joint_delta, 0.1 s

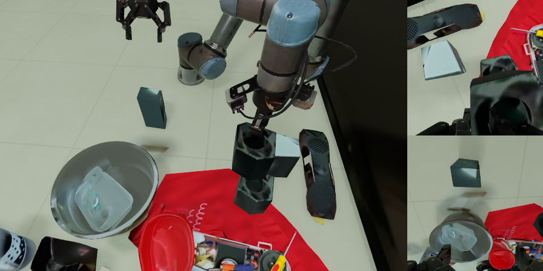R joints 46 -128 111 -94 -70 -40, 371 -271 417, 49 -1 -87, 3 100 0, 88. L joints 67 -80 82 -93 -89 86, 571 79 299, 0 0 -100, 93 -36 0, 27. Camera 957 -23 781, -59 -7 -80, -12 99 0

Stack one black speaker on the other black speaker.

L522521486493500522473
